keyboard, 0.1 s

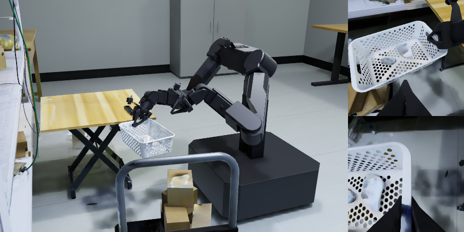R -198 668 1704, -48 73 -49, -51 23 83, 11. L -5 573 1626, -81 59 -7, -8 0 100, 0. Camera 1200, 0 34 94, 100 0 0

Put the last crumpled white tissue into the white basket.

R> a1 r18 w2 x11
